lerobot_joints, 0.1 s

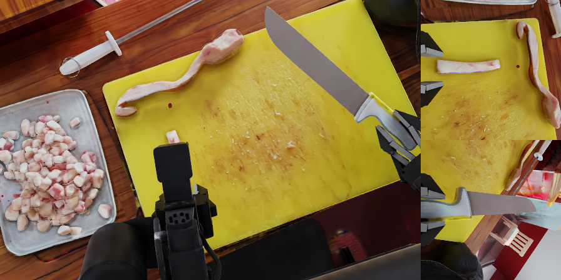R joints 65 -68 1 -126 -11 -6 -35, 253 -295 104, 89 20 -41, 40 -77 49, 30. L joints 12 28 -33 -137 84 54 85, 231 73 79, 41 -5 -91, -11 -99 0, 34. Camera 163 45 836, 19 -5 -98, -25 -97 0
{"right_j1.pos": 65.3, "right_j2.pos": -67.6, "right_j3.pos": 1.5, "right_j4.pos": -125.7, "right_j5.pos": -11.1, "right_j6.pos": -6.4, "right_j7.pos": -35.4, "right_grip.pos": 28, "left_j1.pos": 11.5, "left_j2.pos": 28.2, "left_j3.pos": -33.4, "left_j4.pos": -136.6, "left_j5.pos": 83.8, "left_j6.pos": 53.6, "left_j7.pos": 85.3, "left_grip.pos": 32}

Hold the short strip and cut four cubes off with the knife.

{"right_j1.pos": 56.0, "right_j2.pos": -68.1, "right_j3.pos": 7.3, "right_j4.pos": -119.5, "right_j5.pos": 2.0, "right_j6.pos": -8.2, "right_j7.pos": -35.5, "right_grip.pos": 0, "left_j1.pos": 11.5, "left_j2.pos": 28.2, "left_j3.pos": -33.4, "left_j4.pos": -136.6, "left_j5.pos": 83.8, "left_j6.pos": 53.6, "left_j7.pos": 85.3, "left_grip.pos": 33}
